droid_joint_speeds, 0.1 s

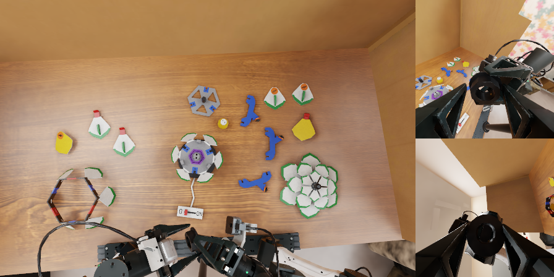R joints 73 40 52 0 19 102, 127 -6 455, 59 78 21, -8 32 -94, 55. L joints -46 57 91 -55 28 -8, 126 10 459, 27 -91 -32, -88 -37 29, 60. Camera 271 -28 1115, 12 -2 -99, -4 -100 1

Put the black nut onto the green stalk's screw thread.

[-0.02, 0.00, -0.01, 0.01, -0.02, 0.00, 0.86, -0.01, -0.01, -0.02, 0.02, -0.01, 0.00, 0.38]
